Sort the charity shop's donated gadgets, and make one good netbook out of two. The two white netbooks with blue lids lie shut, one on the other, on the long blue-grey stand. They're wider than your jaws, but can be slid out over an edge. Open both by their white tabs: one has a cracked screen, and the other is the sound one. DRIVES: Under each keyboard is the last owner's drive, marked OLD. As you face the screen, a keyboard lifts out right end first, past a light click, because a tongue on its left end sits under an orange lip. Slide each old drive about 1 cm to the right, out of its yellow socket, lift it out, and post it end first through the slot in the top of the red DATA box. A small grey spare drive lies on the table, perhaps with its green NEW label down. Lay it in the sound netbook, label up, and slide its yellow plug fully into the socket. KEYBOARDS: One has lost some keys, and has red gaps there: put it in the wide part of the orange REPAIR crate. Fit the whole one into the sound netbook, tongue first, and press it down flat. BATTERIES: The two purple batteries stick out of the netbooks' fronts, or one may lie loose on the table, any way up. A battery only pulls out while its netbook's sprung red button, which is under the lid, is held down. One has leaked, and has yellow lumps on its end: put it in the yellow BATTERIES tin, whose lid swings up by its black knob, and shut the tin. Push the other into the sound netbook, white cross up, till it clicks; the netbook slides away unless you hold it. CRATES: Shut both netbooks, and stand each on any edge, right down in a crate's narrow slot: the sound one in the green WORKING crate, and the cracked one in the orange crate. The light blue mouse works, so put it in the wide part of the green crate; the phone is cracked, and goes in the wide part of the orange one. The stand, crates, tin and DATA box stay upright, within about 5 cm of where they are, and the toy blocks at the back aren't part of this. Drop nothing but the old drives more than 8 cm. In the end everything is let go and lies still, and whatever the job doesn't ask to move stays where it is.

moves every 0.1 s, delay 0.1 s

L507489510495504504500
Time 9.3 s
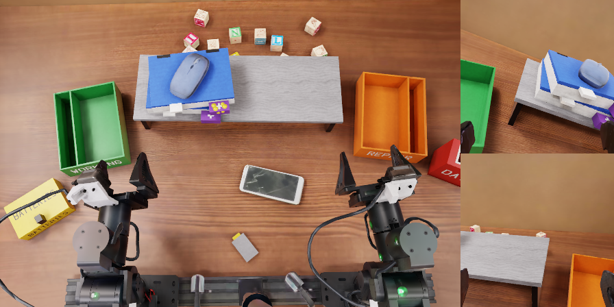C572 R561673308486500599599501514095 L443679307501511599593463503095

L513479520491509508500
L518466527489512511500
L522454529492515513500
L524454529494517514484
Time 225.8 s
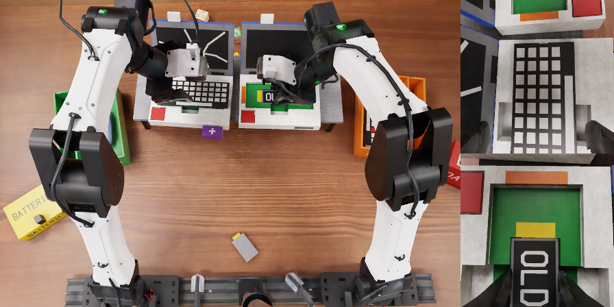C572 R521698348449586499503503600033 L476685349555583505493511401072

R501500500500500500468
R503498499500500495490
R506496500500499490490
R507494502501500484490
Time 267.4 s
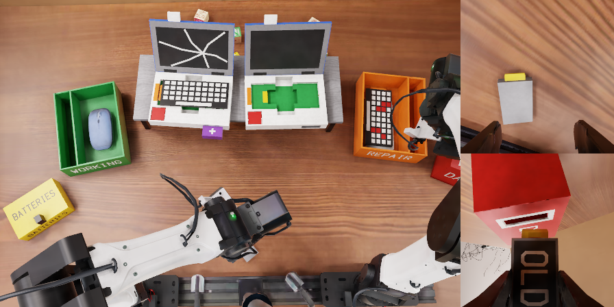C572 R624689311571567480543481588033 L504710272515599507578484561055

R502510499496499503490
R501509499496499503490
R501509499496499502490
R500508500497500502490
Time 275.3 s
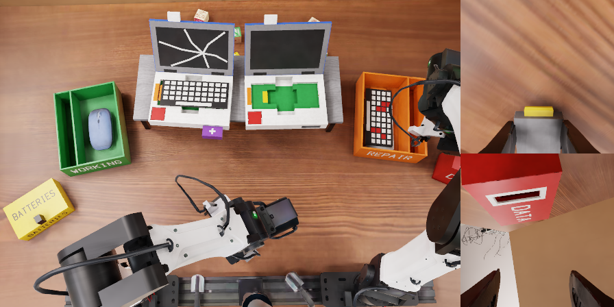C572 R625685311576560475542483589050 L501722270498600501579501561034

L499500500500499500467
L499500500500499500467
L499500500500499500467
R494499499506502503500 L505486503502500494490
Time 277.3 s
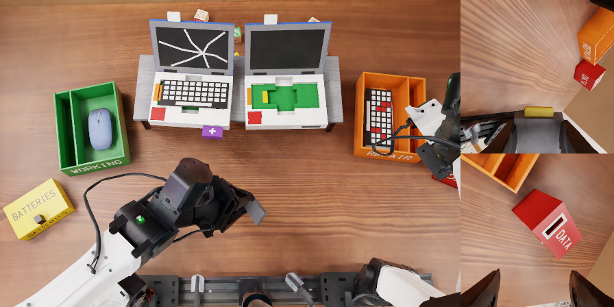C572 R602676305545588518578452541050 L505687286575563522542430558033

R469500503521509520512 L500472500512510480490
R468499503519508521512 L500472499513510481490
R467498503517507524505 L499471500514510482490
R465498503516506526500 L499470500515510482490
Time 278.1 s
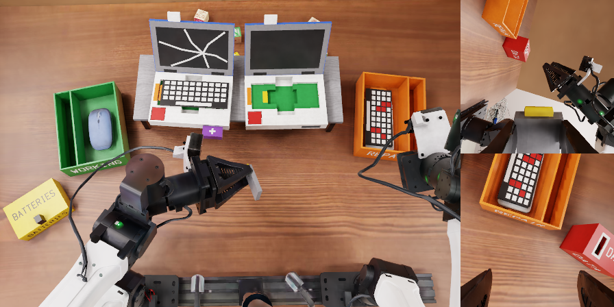C572 R585673303517586548596474512062 L505666295594518529511403524033

R467494502514505529500 L497482501520509493490
R467494502514505530500 L497483501520509494490
R466493501512503531500 L498482501520509494490
R465492500510501531500 L497482502520508494490
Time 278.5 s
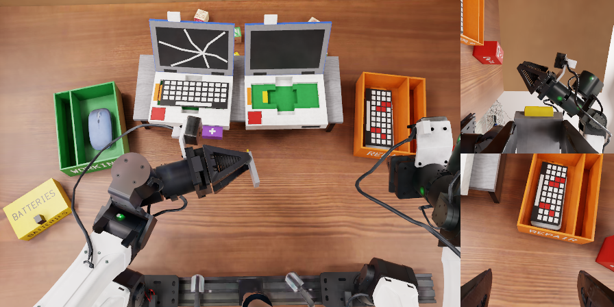C572 R577671302501579561600496504062 L505656299596500526500400498033

R464491500508499532500 L498492499512507497490
R464491500506497533500 L498501496504505500490
R464490500505496533500 L498502494501504501490
R463487499505495533500 L498500495502503500490
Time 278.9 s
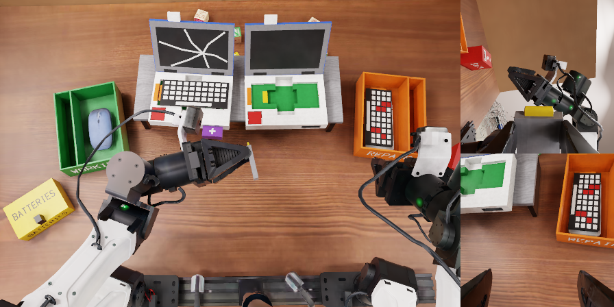C572 R568668301481571568597522504062 L505653300597493522496401485033

R462486498506494533500 L497500496502502500490
R462485497505494534500 L497501496
R462485496504494534500 L498502496
R462485495504494534500 L499502496
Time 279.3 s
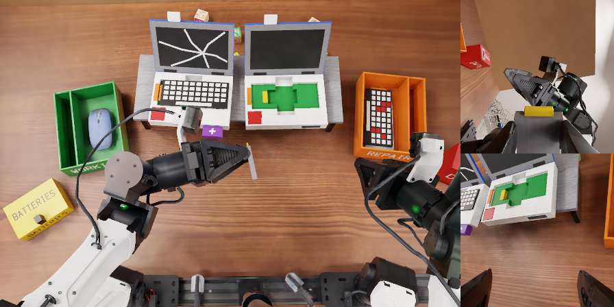C572 R558666300461557572588547511062 L504652299598492520495401484033

R461485493499490532500 L499501497
R460486491493485531500
R460486491490481528500 L499498499
R460487492489480527500
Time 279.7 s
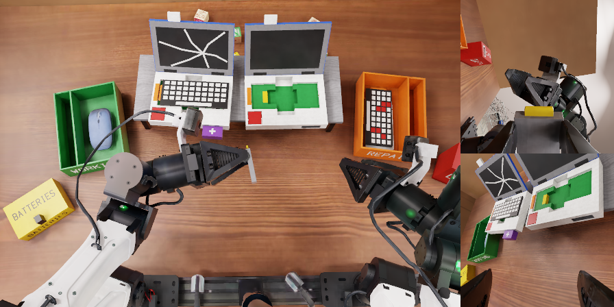C572 R549662298442543569571568517062 L504653299598492519495401485033

R460486491490480526500
R461486489489480526500
R462487488487480526500
R462488488486479525500
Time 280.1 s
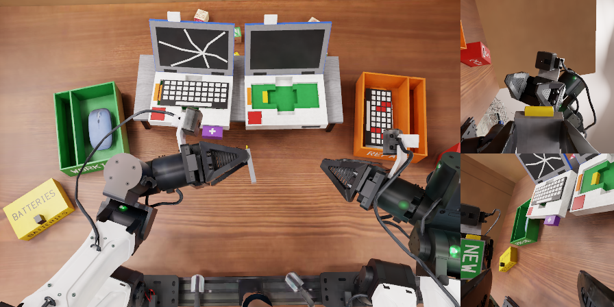C572 R537658297422531555551582526062 L504652299598492519495401484033

R465490487484480524500
R470493486483482521500
R476495487482485518500
R484499490484489512500
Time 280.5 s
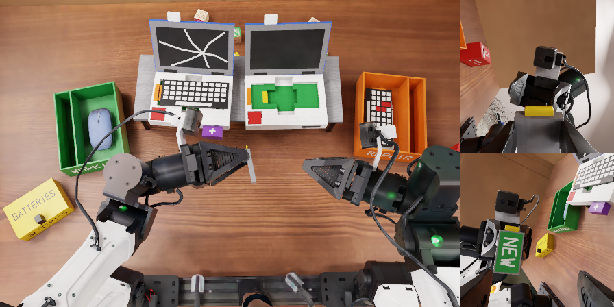C572 R527654295409515539529591530062 L504652299598492519495401484033

R487500492485490510500
R488500494488491509500
R488500493489490508500
R488502493488491507500
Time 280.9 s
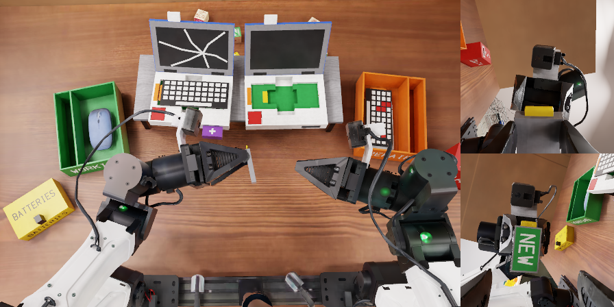C572 R523653294405509531517595526062 L504652299598492519495401484033

R489501494489491506500
R489501494490491506500
R491502495491492506500
R493504496491493504500
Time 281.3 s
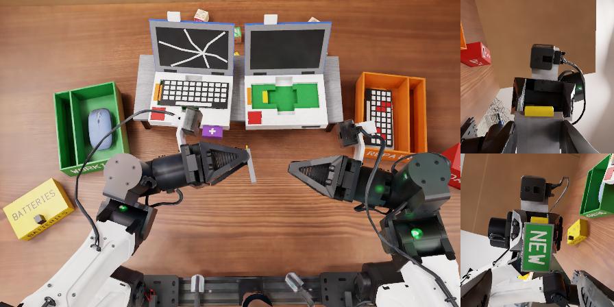C572 R520651293403503525510596525062 L504652299598492519495401484033

R496506497490495502500
R497505497493496501500
R498504497496496500500
R498503497497496500500
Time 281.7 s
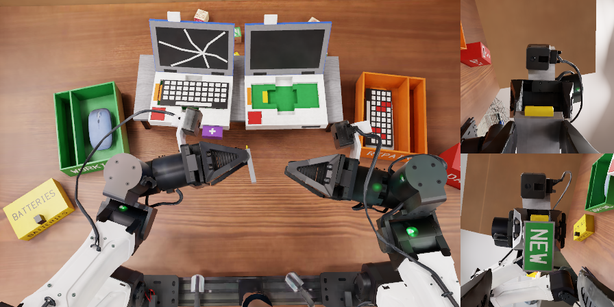C572 R519652293403502523507598519062 L504652299598492519495401484033

R498502498498496500500
R499501498
hold
R500498499
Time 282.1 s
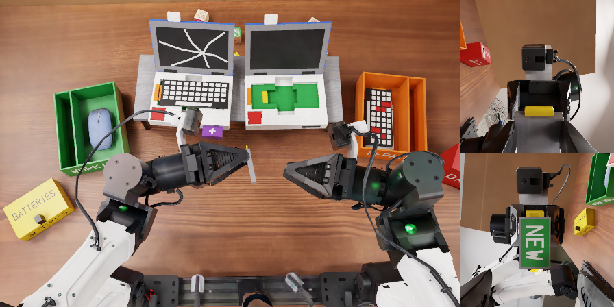C572 R519653292402503520506599516062 L504652299598492519495401484033

R500498500
R500498501
R500498501
R500498501
R500498501
R500498501
R500498501
R500498501
R500498501
R500498501
R500498501
R500498501
R500498501
R500498501
R500498501
hold
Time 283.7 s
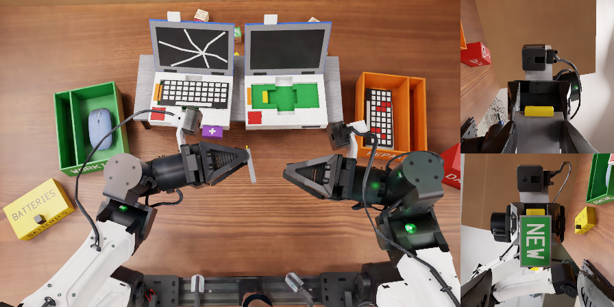C572 R519653292402502519506599516062 L504652299598492519495401484033

hold
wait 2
R493500500
R486501501
R482502503
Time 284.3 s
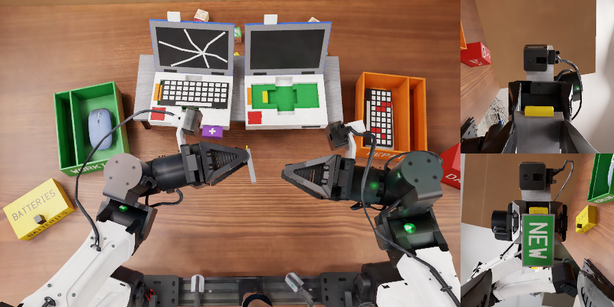C572 R517652291402502518505598518062 L504652299598492519495401484033

R482503507498502501500
R484503508498503501500
R486504508496503501500
R489504507496503501500
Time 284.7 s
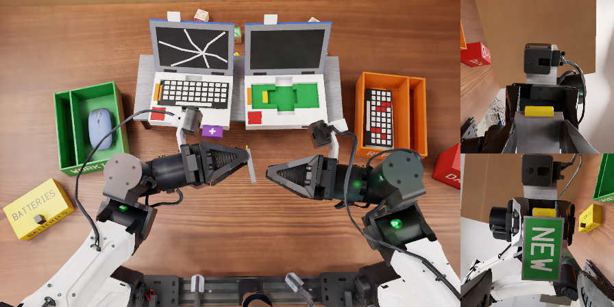C572 R511652291401501515504598520062 L504652299598492519495401484033

R494503506496503500500
R495503505496503500500
R494502504497503500500
R492502504497502500500
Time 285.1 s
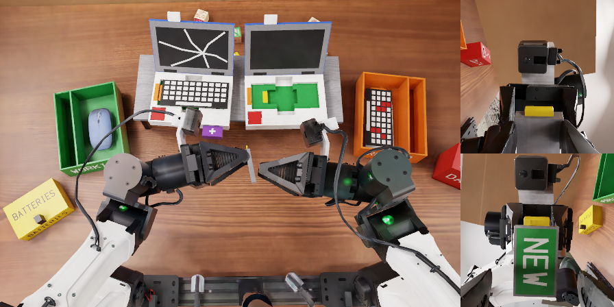C572 R508654293401501516504598518062 L504652299598492519495401484033

R492501505498502501500
R494500505498502501500
R497501503497502500500
R499500502497502500500
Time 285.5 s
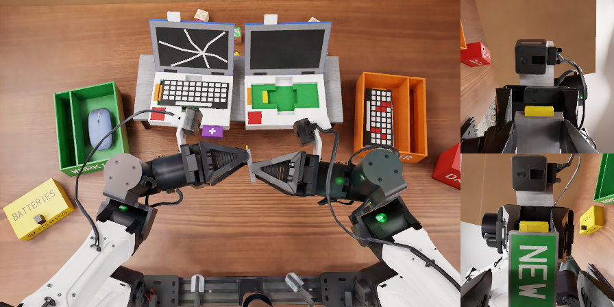C572 R505654293401501516504598518062 L504652299598492519495401484033

R500500502498502500500
R501501502497501500500
hold
hold
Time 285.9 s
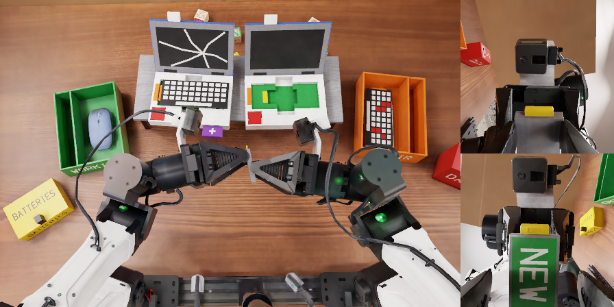C572 R505654293401501516504598518062 L504652299598492519495401484033

hold
hold
hold
hold
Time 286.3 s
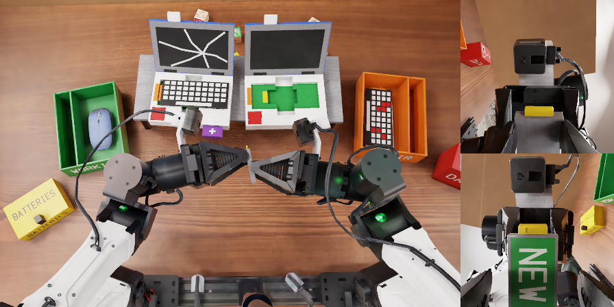C572 R505654293401501516504599516062 L504652299598492519495401484033

hold
R500500500500501500460
R500500500500501500460
R500500500501501500460
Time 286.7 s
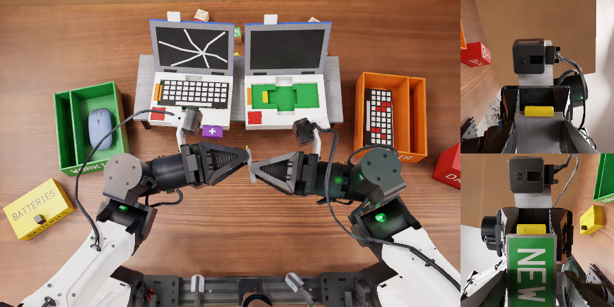C572 R505654293401501517504599515037 L504653299598492519495401484033

R500500501501501500468
R500500501500501500468
R500501501500501500468
R500500501
R500501501
R500501501
R500501501
R501501501 L500499500500500500530
R501501500 L500499500500500500530
